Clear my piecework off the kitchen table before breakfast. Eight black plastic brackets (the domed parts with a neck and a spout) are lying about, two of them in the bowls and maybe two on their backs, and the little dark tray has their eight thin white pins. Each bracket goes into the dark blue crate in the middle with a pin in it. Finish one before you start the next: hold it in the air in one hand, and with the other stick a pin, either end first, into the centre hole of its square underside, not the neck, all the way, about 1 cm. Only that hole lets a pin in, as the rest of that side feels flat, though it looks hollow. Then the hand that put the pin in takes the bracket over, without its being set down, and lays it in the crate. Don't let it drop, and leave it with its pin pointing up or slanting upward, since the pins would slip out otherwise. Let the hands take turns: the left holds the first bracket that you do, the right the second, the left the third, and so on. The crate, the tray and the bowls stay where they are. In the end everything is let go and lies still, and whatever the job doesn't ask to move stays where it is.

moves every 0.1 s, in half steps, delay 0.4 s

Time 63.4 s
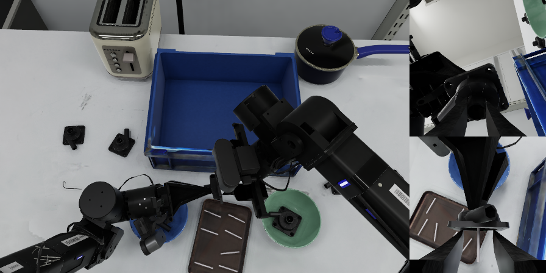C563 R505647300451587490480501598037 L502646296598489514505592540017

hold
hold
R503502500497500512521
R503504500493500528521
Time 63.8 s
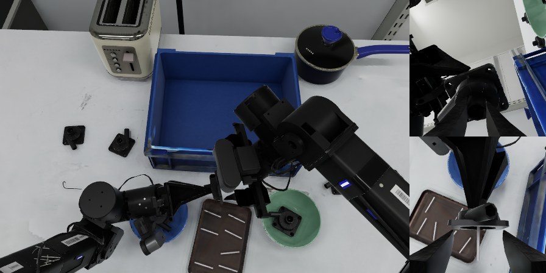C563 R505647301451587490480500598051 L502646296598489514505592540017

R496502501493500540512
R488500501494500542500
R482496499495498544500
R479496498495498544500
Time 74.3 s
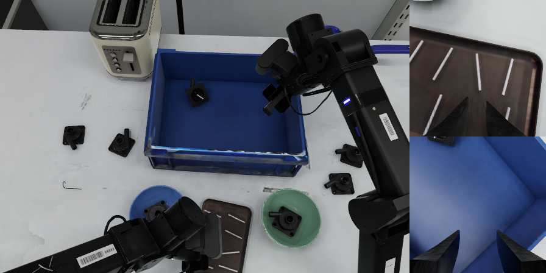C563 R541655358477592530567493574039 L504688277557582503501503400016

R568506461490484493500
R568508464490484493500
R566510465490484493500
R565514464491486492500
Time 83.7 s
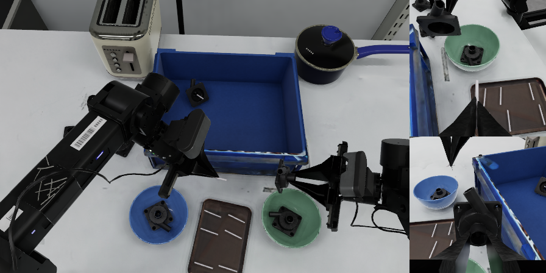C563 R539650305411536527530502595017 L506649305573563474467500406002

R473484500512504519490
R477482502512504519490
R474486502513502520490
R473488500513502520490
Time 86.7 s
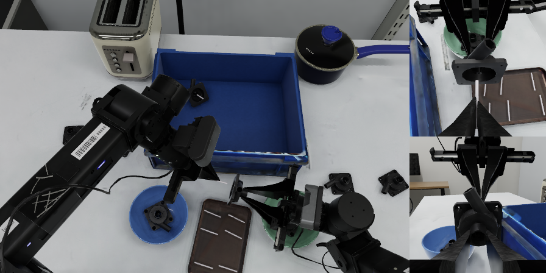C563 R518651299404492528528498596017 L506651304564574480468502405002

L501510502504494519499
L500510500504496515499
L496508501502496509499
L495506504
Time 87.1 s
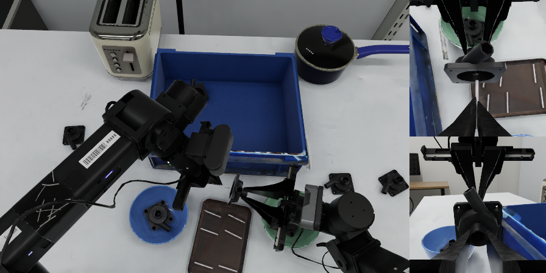C563 R518651299404492528528498596017 L507652303554583486470503405002

L495506504
L495506504
L497506502
L497504502
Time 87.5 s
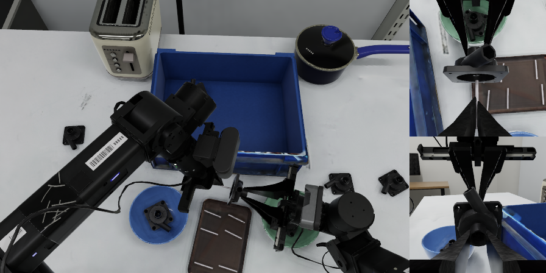C563 R518651299404492528528498596017 L507653303550586488471504404002

L498504501
hold
hold
hold
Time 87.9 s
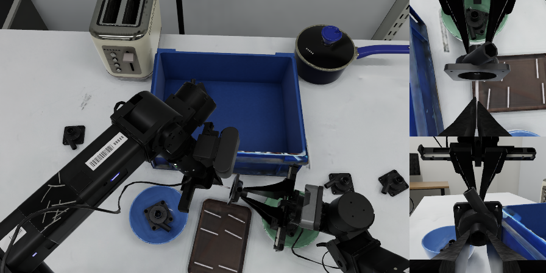C563 R518651299404492528528498596017 L507653303549587489472504404002

hold
L502500499
L505502496
L506502498
L507500500
L504498502
L503496500
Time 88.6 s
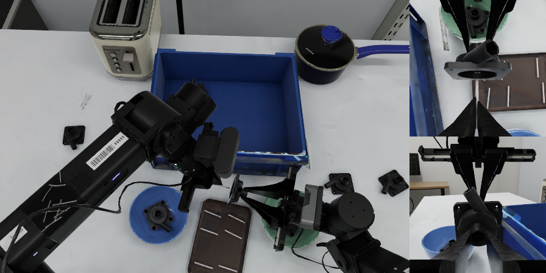C563 R518651299404492528528498596017 L507654303548587489472503404002

L503496500
L503498500
L501498502
L501498502
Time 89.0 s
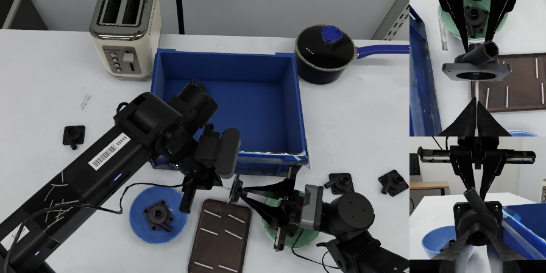C563 R518651299404492528528498596017 L507654303548587489473502404002

hold
hold
L502498499
L503496498
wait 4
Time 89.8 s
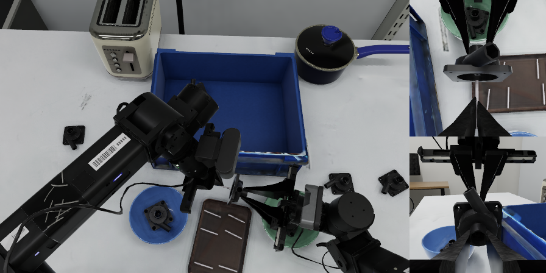C563 R518651299404492528528498596017 L507654303548587489472503404002

hold
hold
hold
hold
hold
L497500500
L498500501
L500502500
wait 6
L504500499
L512500499
L513500498
L513500498
L510500497
L510500497
L507500500
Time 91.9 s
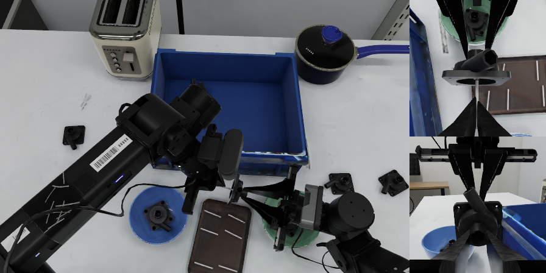C563 R518651299404492528528498596017 L509654302548587489472503404002

L506500501
hold
hold
hold
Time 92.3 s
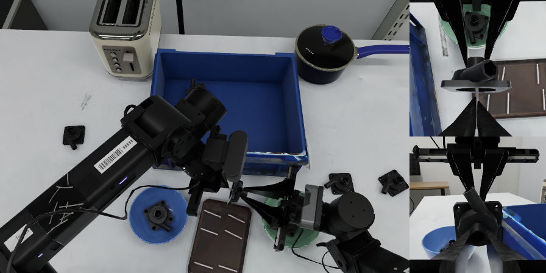C563 R518651299404492528528498596017 L510654302548587489472503404002

L503500500497500500540
L502500499497500500540
L500500497497500500540
L500500497499500498532
L499500498500500500519
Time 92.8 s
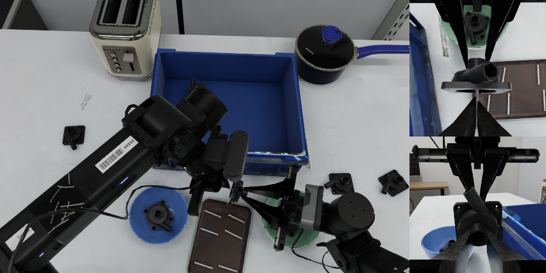C563 R518651299404492528528498596017 L511654302548587489472503404007

L499500498500500500508
hold
hold
hold
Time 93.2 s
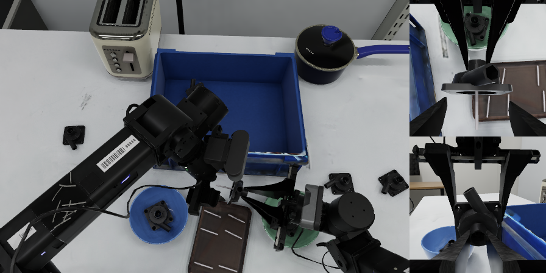C563 R518651299404492528528498596017 L511654302548587489472503404059

hold
L501502502496502485508
L501502502493502470508
L508500504493502460505
L515498504494504459500
L518496501496504458500
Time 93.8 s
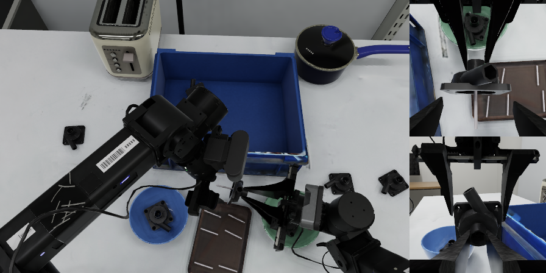C563 R518651299404492528528498596017 L511654302548587489472503404064

L518494501496504458500
L518490501496502458500
L518492501493502458500
L516492501493502458500
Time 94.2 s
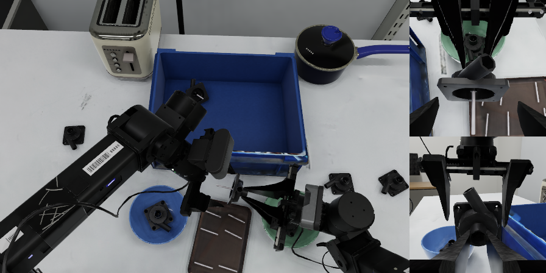C563 R518651299404492528528498596017 L512655301567572483473502404072

L514490502493502458500
L514488502494502459500
L512488503494502459500
L510488503495500466500
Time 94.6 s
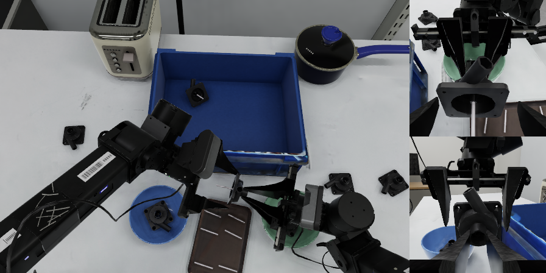C563 R518651299404492528528498596017 L515655300583552479473504404072

L508486504498500474500
L506488505501500484460
L504492505502500493460
L501498504502498499460
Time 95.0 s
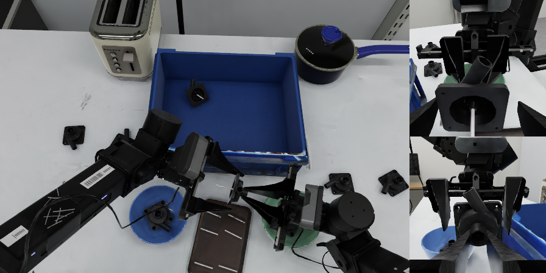C563 R518651299404492528528498596017 L517655299593529476473505404072

L501500502502500499460
L501500502502500499460
L500498503500500500460
hold
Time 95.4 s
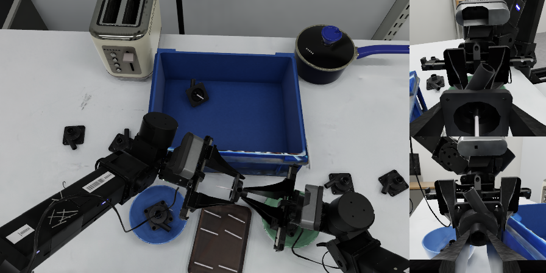C563 R518651299404492528528498596017 L518653300595520475474506404054

hold
hold
hold
R501500502500502500524
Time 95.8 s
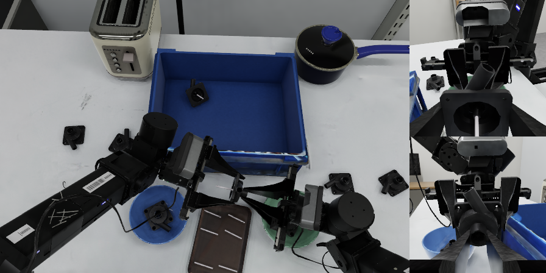C563 R518651299404492528528498596017 L518653300595520475474506404054

R500500500500500500524
R500500500500500500519
hold
hold
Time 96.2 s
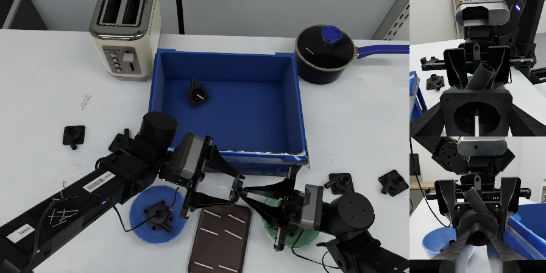C563 R518651299404492528528498596019 L518653300595520475474506404054

hold
hold
R511502494 L488498504
R524502492 L475496506
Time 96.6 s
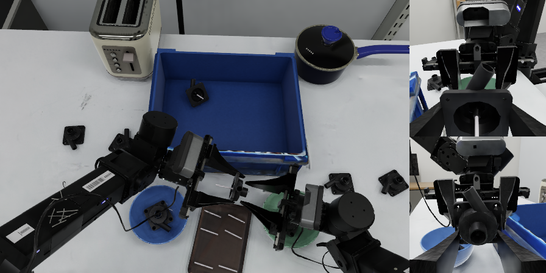C563 R518651300405492529529498596039 L518653300595520476474506404054

R525510486498500497500 L472482516500496500490
R517518482496500491500 L478472521500492503490
R503532480490500477500 L491470544498482507490
R493542478488500467500 L501478564494472515490
R492538486490502473500 L504490555494476512490
R489542486490504473494 L510500557492476513490
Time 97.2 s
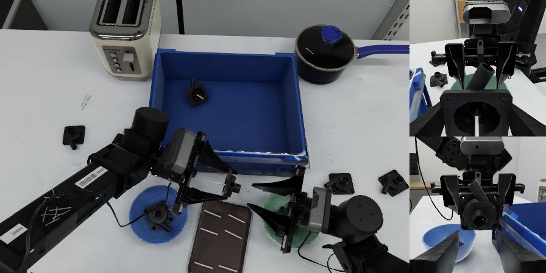C563 R522652298405493529529498596039 L514651302595520477476505403054

R482542483490502470494 L518504567492472513490
R484536485491502472500 L516502565494474512490
R485542484493504470492 L519504566494472512490
R483544480493504468493 L522508573492470513490
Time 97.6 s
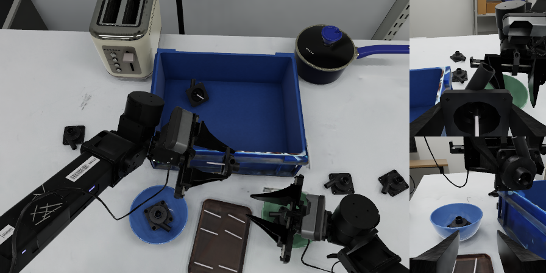C563 R520658294405510529529499596038 L513647312596526489488502401054

R486536485494504472500 L519508566494474512490
R486536488492504473492 L516514565494474512490
R484540485492504469492 L520518570494470512490
R485534486492502473495 L518520561494474512490
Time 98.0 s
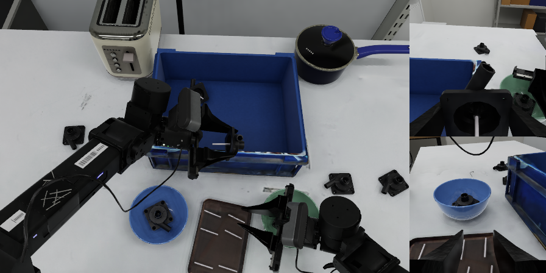C563 R516665290409529528529500596030 L516648324594533503504498400054

R488532491492504473493 L518522564494474512490
R486532495491504472493 L517524570495470514490
R490526497494504475500 L516526561494472512490
R494526499492504473500 L514530559494472512490
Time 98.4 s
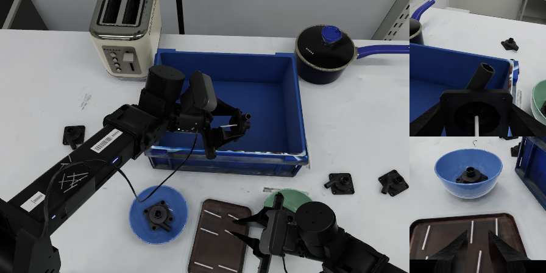C563 R512673287416548526530499596021 L519651336590541517520495402054

R493524500490504470500 L516534565494470512490
R494520502491504474500 L513532558494474512490
R498518501494502482500 L513536558494474512490
R498514501496502488500 L516540561494470512490
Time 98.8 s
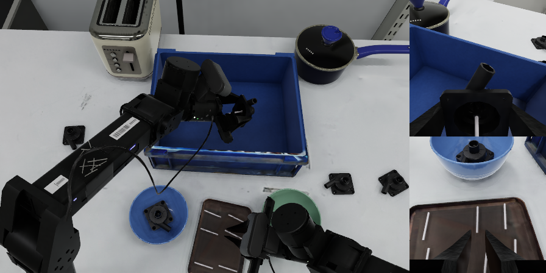C563 R510680285426563524530499595015 L522655348583548529536494407054

R496508501498502491500 L512540553494474512490
R495502504 L513546550494472512490
R497498502 L514550555495470514490
R497498502 L509548548494472512490
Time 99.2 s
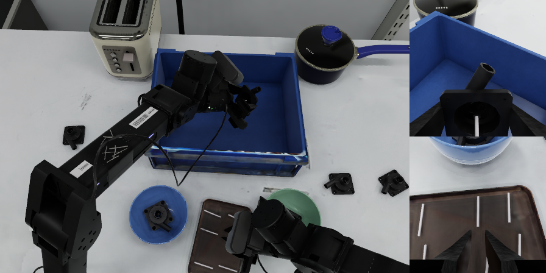C563 R509684285437575521531499595015 L525661358574555539551494414054

R497496502 L510554543492472513490
R497496502 L510552543494472512490
R497496502 L508552537496474511490
L505548526496474511490
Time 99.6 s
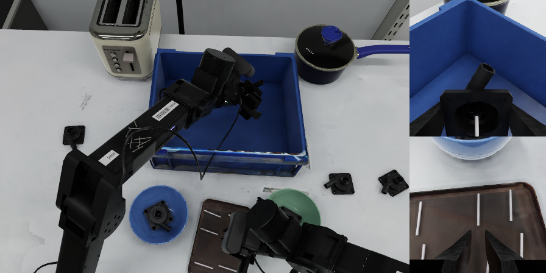C563 R508685285440577521531498595015 L528670367562562548564495423054

L502536523496476511490
L502530519497478510490
L499528516497482510490
L497524512498484507490
